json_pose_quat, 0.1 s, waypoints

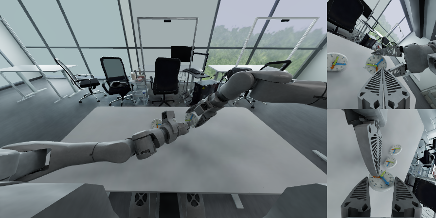R 337 -158 165, 37 30 -88, 75 47 47, 96. L 292 -143 182, 63 -71 -31, -38 -63 68, 0. Base. Camera -115 25 576, 81 0 -59, 0 -100 0
{"right": {"position": [0.337, -0.158, 0.165], "rotation": [0.095, 0.463, 0.851, 0.227], "gripper": 0.096}, "left": {"position": [0.292, -0.143, 0.182], "rotation": [0.429, 0.809, -0.020, 0.401], "gripper": 0.000}, "base": [0.000, 0.000, 0.000]}

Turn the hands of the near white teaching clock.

{"right": {"position": [0.336, -0.157, 0.165], "rotation": [0.097, 0.459, 0.853, 0.230], "gripper": 0.069}, "left": {"position": [0.293, -0.142, 0.183], "rotation": [0.427, 0.810, -0.020, 0.401]}, "base": [-0.001, 0.001, 0.000]}
